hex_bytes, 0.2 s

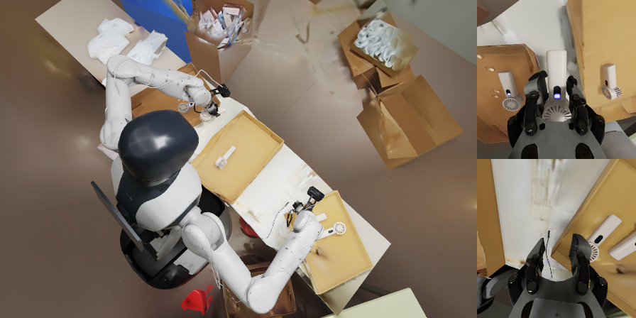R 303 1308 164, 12 88 46, 81 18 -55, 50. L -120 1294 652, 26 96 7, 54 -8 -84, 35. Camera 1423, 0 96 29, 100 0 0

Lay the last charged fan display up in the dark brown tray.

8076978578CB80A6639657A16997DD81C829815DC3
